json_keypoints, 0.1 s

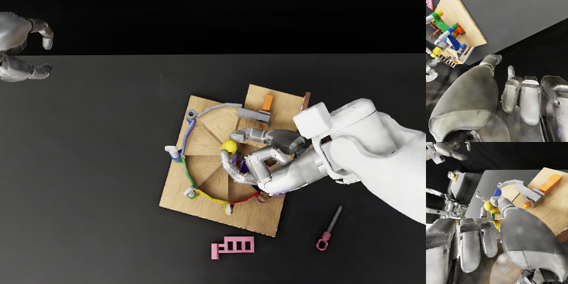R 418 7 237, 48 86 -19, 87 -49 -1, 20, tips -47 -80 194, -44 -108 195, -26 -77 96, -8 -80 90, 10 -86 79. L 566 331 251, 3 -26 -97, 99 12 0, 28, tips -47 77 194, -46 113 194, -25 79 99, -6 81 93, 14 87 84. Camera 260 33 1030, 20 0 -98, 2 -100 0
{"right": {"points": [360.7, -96.0, 260.6, 400.8, 16.5, 237.6, 435.5, -3.0, 237.2], "thumb": [-47.0, -80.2, 194.2], "index": [-44.0, -107.7, 194.5], "middle": [-26.4, -77.1, 95.7], "ring": [-8.2, -80.0, 90.3], "little": [10.0, -86.2, 79.2]}, "left": {"points": [562.0, 361.2, 366.9, 589.4, 333.4, 250.9, 541.6, 327.7, 251.0], "thumb": [-47.3, 77.0, 193.5], "index": [-45.6, 112.9, 193.9], "middle": [-24.8, 79.5, 98.5], "ring": [-5.6, 81.1, 93.1], "little": [13.8, 86.8, 83.6]}}

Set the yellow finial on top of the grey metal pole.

{"right": {"points": [360.9, -96.3, 260.1, 398.5, 17.7, 237.6, 437.9, -4.4, 237.0], "index": [-44.0, -107.5, 194.5], "ring": [-8.3, -80.1, 90.2], "little": [9.9, -86.3, 79.0]}, "left": {"points": [562.1, 361.3, 366.8, 590.5, 333.5, 250.8, 540.5, 327.5, 250.9], "thumb": [-47.4, 77.2, 193.4], "index": [-45.3, 112.1, 193.6], "middle": [-24.8, 79.4, 98.6]}}
